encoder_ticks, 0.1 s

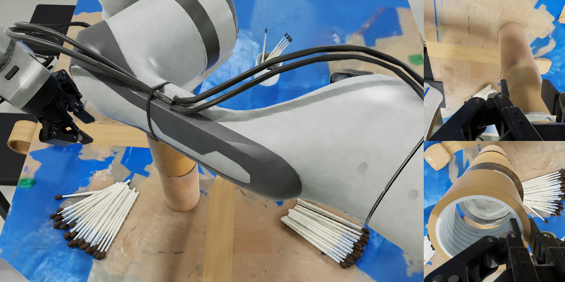R joints 26 -12 22 -110 5 104 -6, 331 109 438, 6 9 -99, -79 61 1, 14. L joints -33 -56 24 -147 0 102 65, 305 224 403, 5 -37 -93, 99 12 0, 41. Camera -60 -23 993, 51 3 -86, 5 -100 0
2348,1908,2294,800,2102,3236,1974,14,1676,1410,2326,381,2043,3205,2789,41

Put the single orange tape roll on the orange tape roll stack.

2351,1893,2300,790,2100,3233,1997,0,1676,1410,2326,381,2043,3205,2789,40
